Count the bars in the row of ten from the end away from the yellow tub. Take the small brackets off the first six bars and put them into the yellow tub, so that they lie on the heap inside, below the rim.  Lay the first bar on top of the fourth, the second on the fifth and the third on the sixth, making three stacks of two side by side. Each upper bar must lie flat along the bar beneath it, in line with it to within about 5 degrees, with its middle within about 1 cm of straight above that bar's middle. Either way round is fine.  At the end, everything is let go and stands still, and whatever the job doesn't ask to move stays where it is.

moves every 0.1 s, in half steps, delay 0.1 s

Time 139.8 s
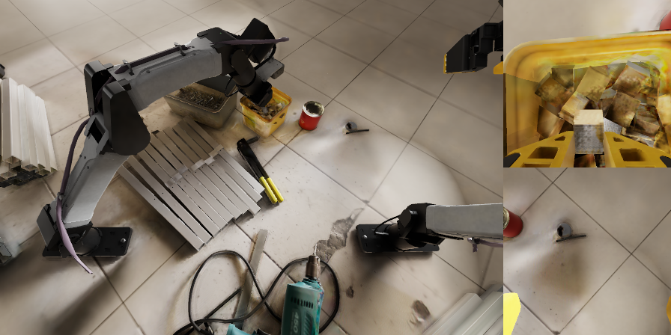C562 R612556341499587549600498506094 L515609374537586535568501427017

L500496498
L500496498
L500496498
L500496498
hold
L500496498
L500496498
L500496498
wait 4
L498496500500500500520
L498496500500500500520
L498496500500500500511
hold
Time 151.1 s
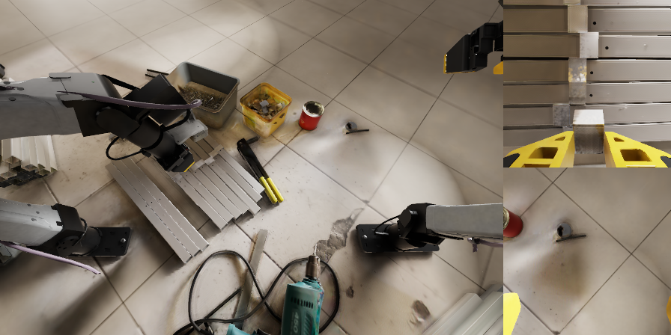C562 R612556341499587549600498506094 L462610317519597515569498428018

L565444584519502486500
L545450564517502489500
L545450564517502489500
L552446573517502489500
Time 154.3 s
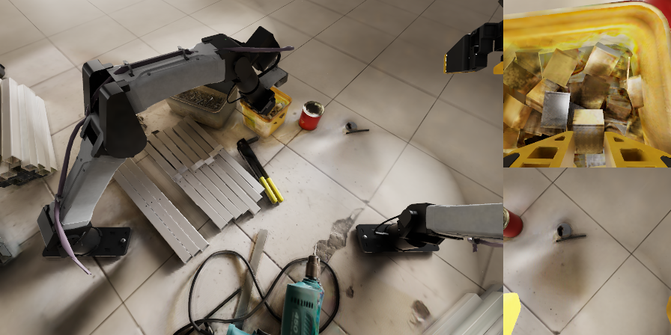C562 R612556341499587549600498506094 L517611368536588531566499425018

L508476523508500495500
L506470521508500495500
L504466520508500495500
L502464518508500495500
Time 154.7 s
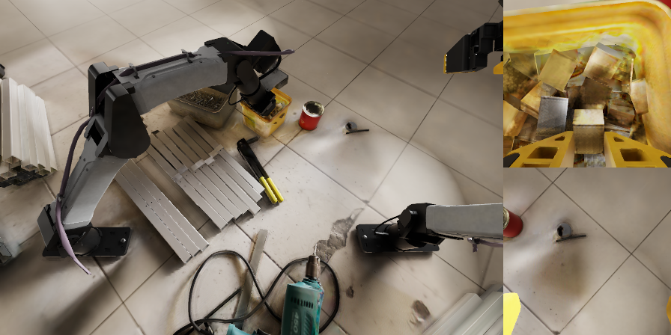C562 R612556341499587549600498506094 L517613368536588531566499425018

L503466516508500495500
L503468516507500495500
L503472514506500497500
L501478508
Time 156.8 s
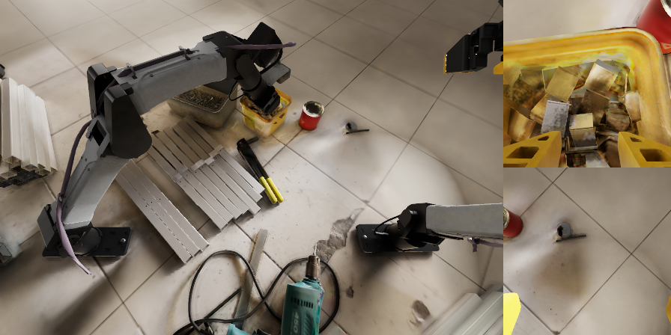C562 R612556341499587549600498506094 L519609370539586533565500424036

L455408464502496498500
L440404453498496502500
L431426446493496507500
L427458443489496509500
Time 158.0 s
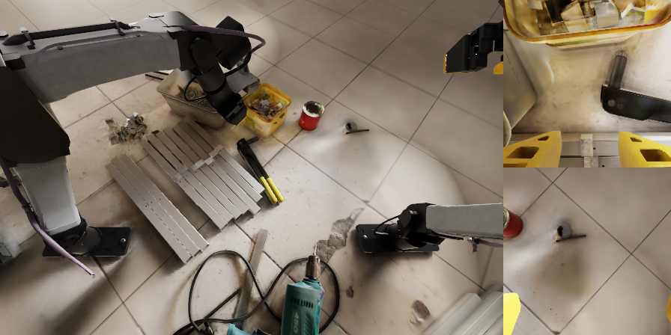C562 R612556341499587549600498506094 L491602348521596519567500425036

L438494446491496507500
L429500438489494509500
L444494451492494505500
L446496451492494505500
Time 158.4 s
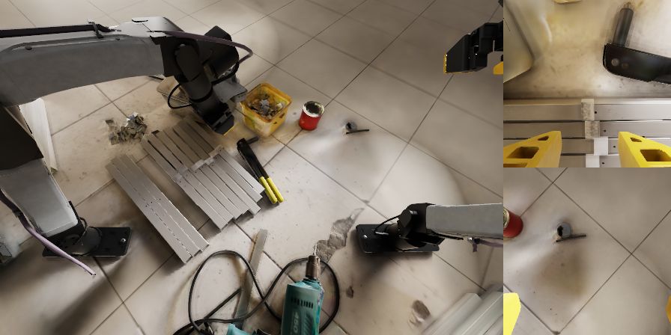C562 R612556341499587549600498506094 L483604341516598515567500426036

L440504447491494507500
L431512436489494509500
L448504451493494505500
L448504451493494505500
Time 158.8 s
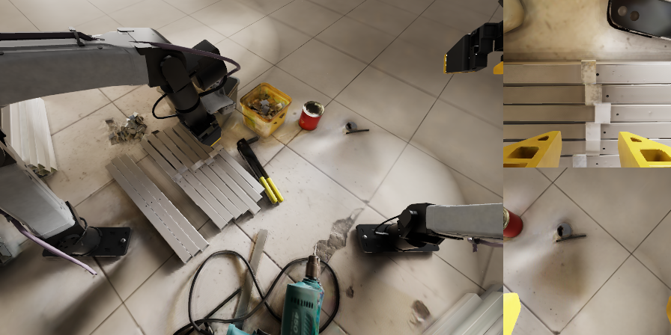C562 R612556341499587549600498506094 L474607334511599509568500427036

L443510445491496507500
L439514440491496509500
L437516438491494509500
L435518438491494509500
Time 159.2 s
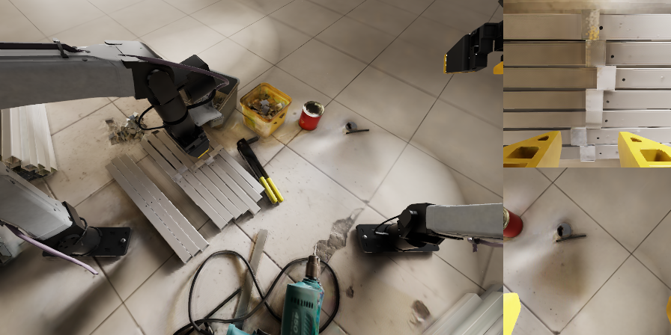C562 R612556341499587549600498506094 L466611326505600505569500428036

L450512449493496507500
L454514452491496507500
L450518449491496509500
L448528447489496511500
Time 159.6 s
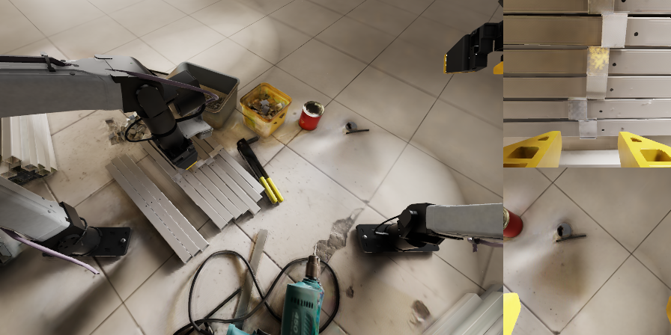C562 R612556341499587549600498506094 L458615319500600500570500429036

L454530452491496509500
L467520465493496505500
L480518476
L489520483
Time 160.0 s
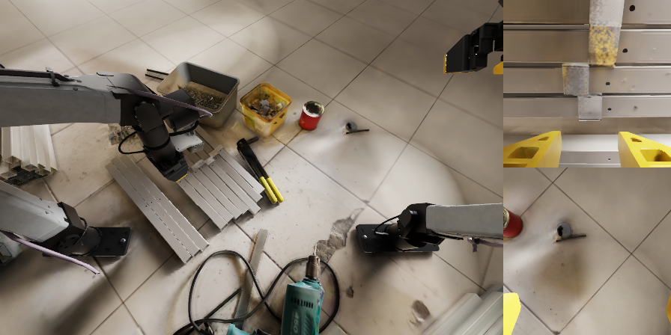C562 R612556341499587549600498506094 L452620314494600494571500429036

L489524485
L489522485
L493512487
L493512489
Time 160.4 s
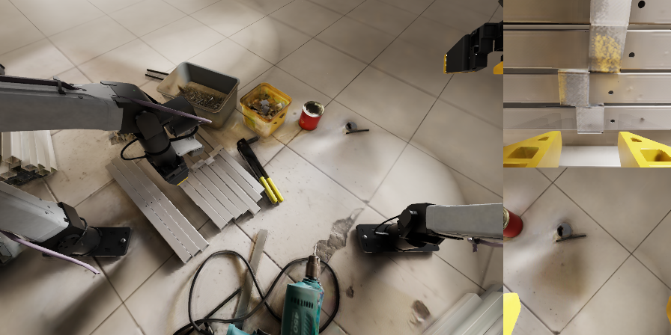C562 R612556341499587549600498506094 L451624313495600495571500429036

L495514490500498498500
L495516490
L493516487
L493518487
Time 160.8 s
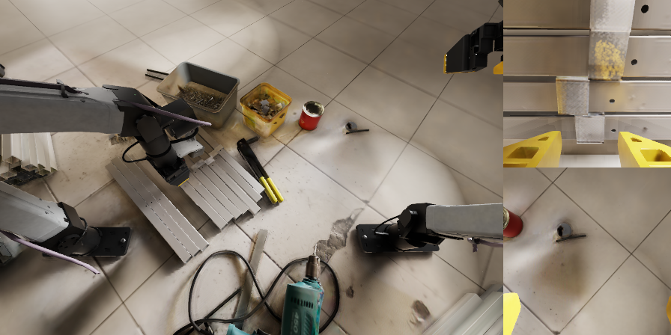C562 R612557341499587549600498506094 L452626314496600496571500429036

L495518490500498500500
L495518490
L495512490
L493510487
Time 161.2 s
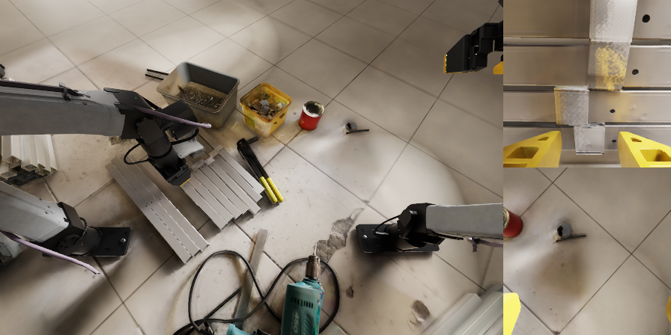C562 R612557341499587549600498506094 L452627314498600498571500429036

L493510487
L493510487
L491510487
L491508487
L493508489
L497504494
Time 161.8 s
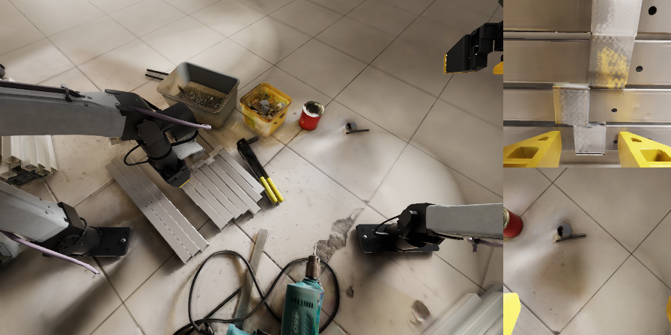C562 R612557341499587549600498506094 L452628314497600497572500430036

L496504496
L496504496
L496504496
L496504496
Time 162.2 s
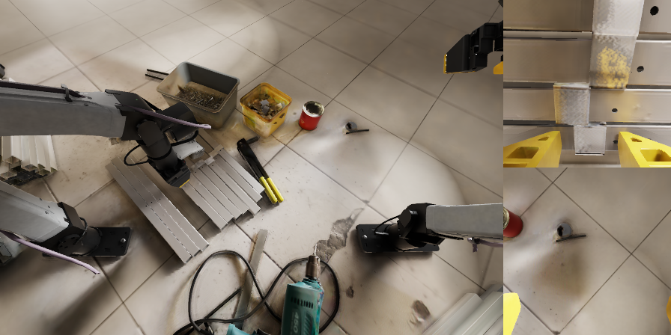C562 R612557341499587549600498506094 L452628314497600497572500431036

L496504496500500502495
L496504496500500502495
L496504496500500500491
L496504496498502500491
L497504494498502502491
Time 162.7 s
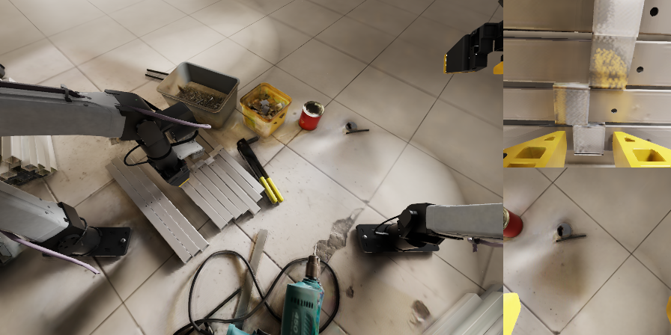C562 R612557341499587549600498506094 L452628314497600497573500431027

L496504496498502502491
L496504496498502502491
L496504496498502502491
L496504496498502502492
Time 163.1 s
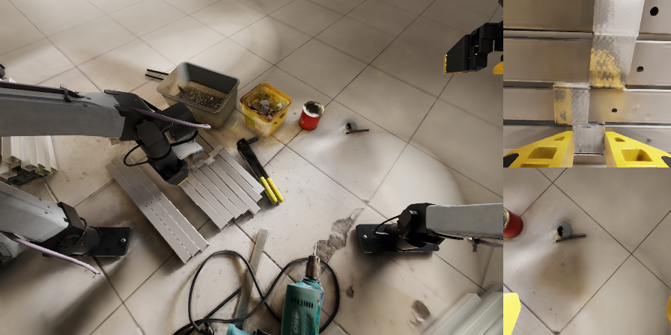C562 R612557341499587549600498506094 L452628314498600497573500431018

L496504496498502502495
L496504496498502502506
L494494495500502500500
L494484495502502498500
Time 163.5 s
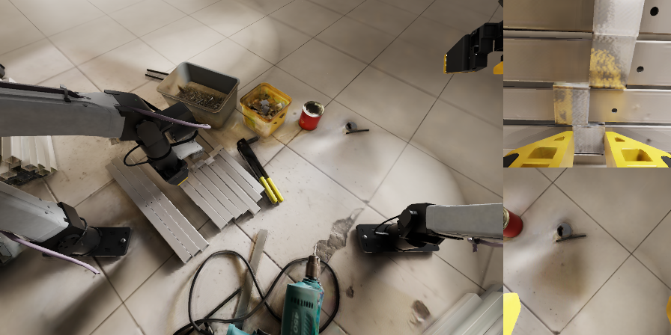C562 R612557341499587549600498506094 L452628314498600497573500431018

L496466498507502493500
L504448502513502487500
L535416531524504476500
L565394558533506467500
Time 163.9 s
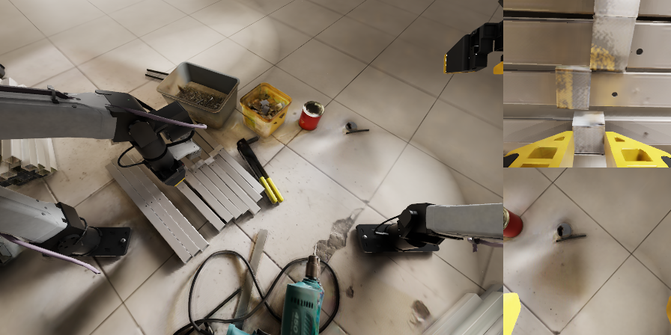C562 R612557341499587549600498506094 L451625313499600499573500431018

L580396571533506469500
L586402576531508471500
L582412574528508474500
L563434556522508482500
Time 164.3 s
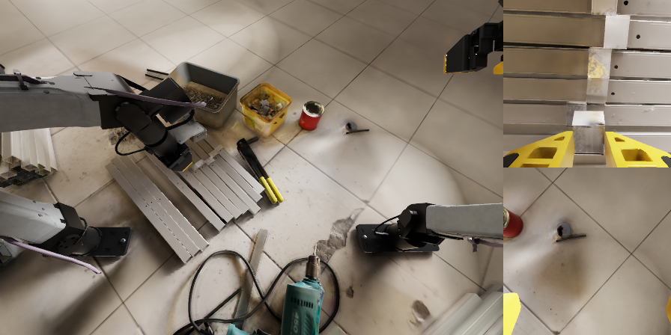C562 R612557341499587549600498506094 L461613322513598512572499430018

L563446556517508485500
L569446562517506487500
L580440573519508486500
L565444560517506485500
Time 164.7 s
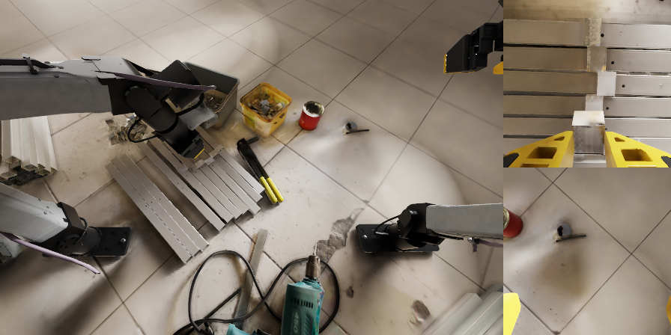C562 R612557341499587549600498506094 L468610328517597515571499430018

L563444560517506485500
L567442564517506485500
L576438573518508483500
L561446558515506487500
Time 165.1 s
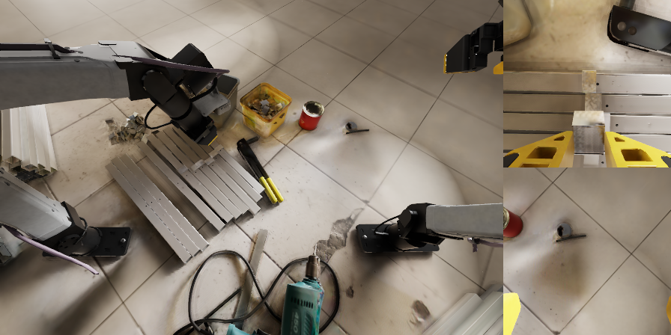C562 R612557341499587549600498506094 L476606336522596520570499428018

L561446558515506485500
L567446564517506485500
L574446573518506483500
L559452559515506485500
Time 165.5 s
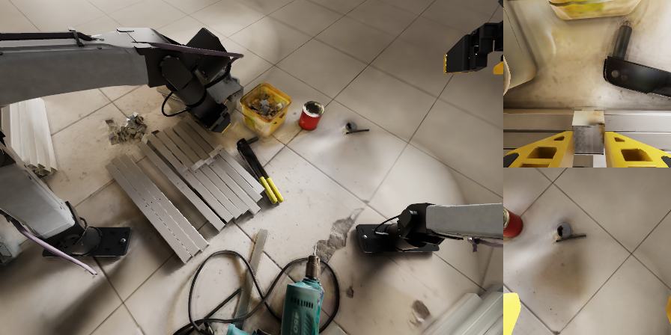C562 R612557341499587549600498506094 L485603344526594524569499427018

L559458559513506487500
L567458564513504489500
L576460573511504489500
L555468555509504491500
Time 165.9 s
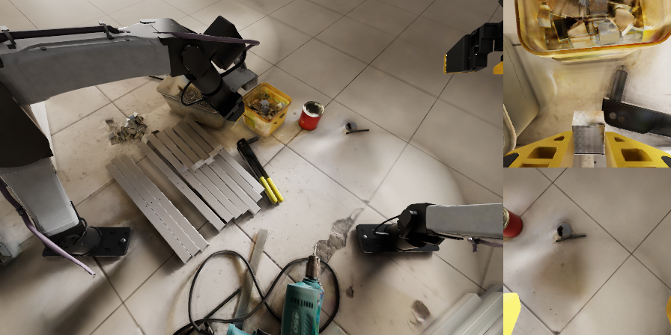C562 R612557341499587549600498506094 L496601354530592527568500426018

L555474557511504491500
L559476561511502491500
L566480568511502489500
L551484555509502491500
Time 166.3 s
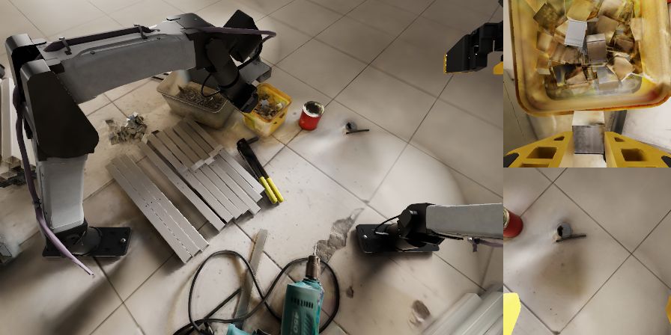C562 R612557341499587549600498506094 L505602362532590529567500426018

L538494544509502493500
L529494537509502493500
L525496532509502493500
L523496532509502493500
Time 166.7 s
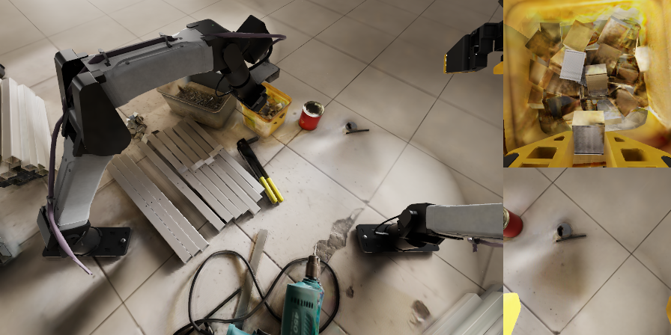C562 R612557341499587549600498506094 L510607365532590529567500426018

L521490530509502493500
L520486528509502493500
L520480528509502493500
L520480528509502491500
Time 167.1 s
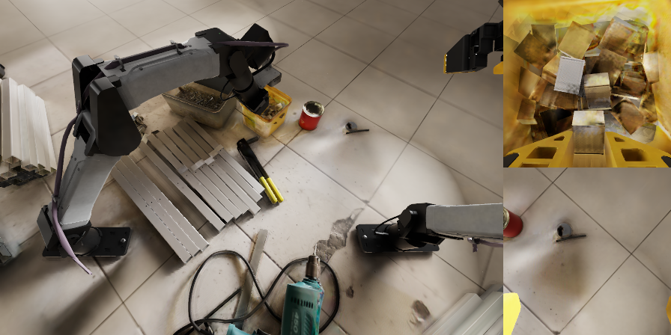C562 R612557341499587549600498506094 L511611367532590529567500426018

L518482526509502493500
L516484524509502493500
L514480523509502493500
L512474521509502493500
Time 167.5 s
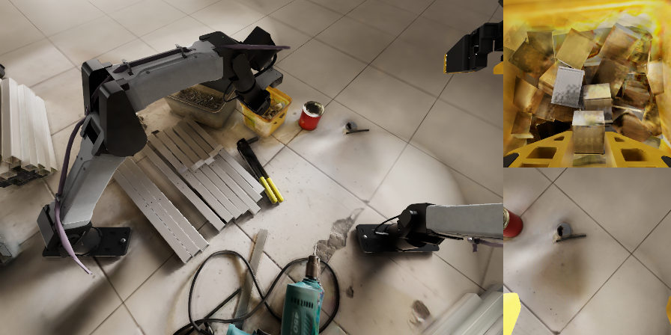C562 R612557341499587549600498506094 L513613368532590529567500426018

L510472519509502493500
L510470521509502493500
L510470519509502493500
L508470519507502493500
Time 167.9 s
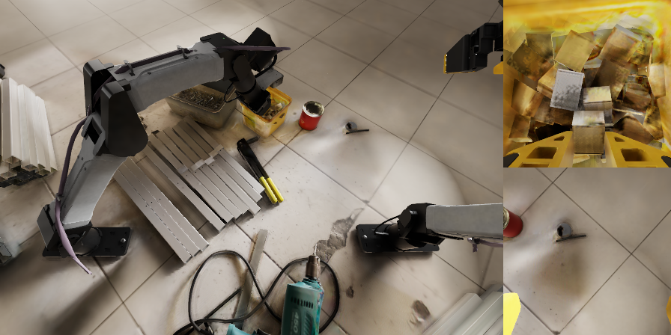C562 R612557341499587549600498506094 L513613369532590529567500426018

L505474514507502495500
L503484510
L502494504
L502494502
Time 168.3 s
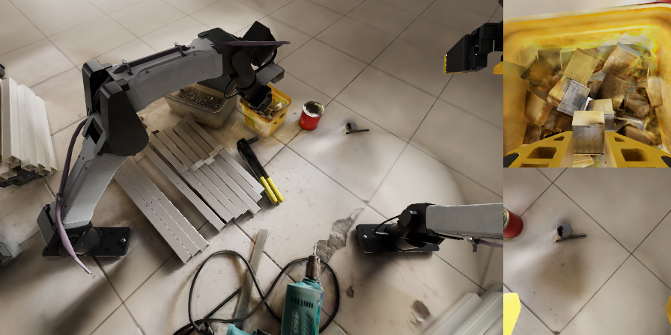C562 R612557341499587549600498506094 L514610371534588532567501426018

hold
hold
hold
L500502500498500500519
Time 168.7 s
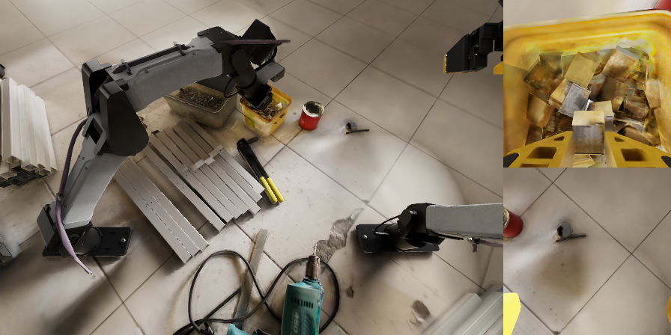C562 R612557341499587549600498506094 L514609371535588532567501425018

L500502500498500500519
L500502498498500500510
L498502496
L498502496
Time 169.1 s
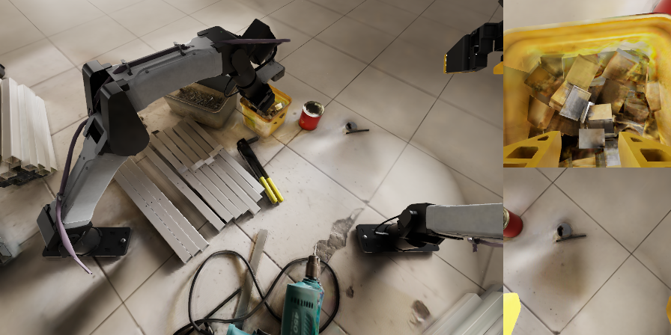C562 R612557341499587549600498506094 L514609371536588532567500425036

L498502498
L491456491504500496500
L483410484509500491500
L461410462502500498500
